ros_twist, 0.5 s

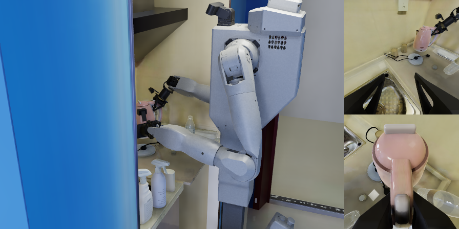R 625 -329 215, 48 42 -77, 67 -75 1, 24. L 475 172 280, 71 -59 -38, -64 -77 0, 69. Camera -316 1677 984, 35 -87 -34, -93 -38 0

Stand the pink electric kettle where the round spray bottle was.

right_twist: {linear: {x: -0.100, y: 0.099, z: 0.044}, angular: {x: 0.02, y: -0.01, z: 0.13}}
right_gripper: {position: 0.000}
left_twist: {linear: {x: 0.000, y: 0.000, z: 0.000}, angular: {x: 0.00, y: 0.00, z: 0.00}}
left_gripper: {position: 0.070}
